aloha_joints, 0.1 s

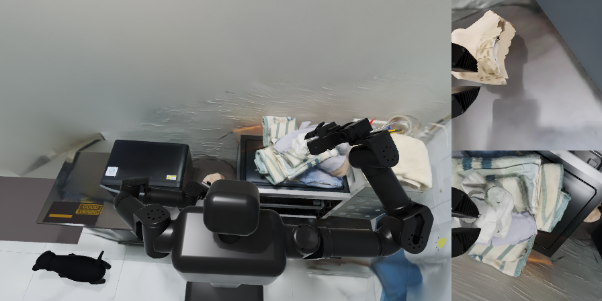R joints 84 -91 -123 -123 -16 6 89, 394 -308 616, 42 26 -87, 73 46 50, 11. L joints -56 46 -106 -121 -25 59 -36, 375 117 90, 40 -13 -91, -80 43 -42, 17. Camera -170 19 1421, 52 1 -85, 4 -100 2
[-0.979, 0.805, -1.851, -2.120, -0.434, 1.031, -0.621, 0.18, 1.474, -1.591, -2.151, -2.144, -0.287, 0.103, 1.556, 0.12]

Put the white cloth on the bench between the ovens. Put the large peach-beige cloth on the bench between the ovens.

[-0.960, 0.809, -1.857, -2.116, -0.434, 1.031, -0.603, 0.00, 1.474, -1.591, -2.151, -2.144, -0.287, 0.103, 1.556, 0.00]
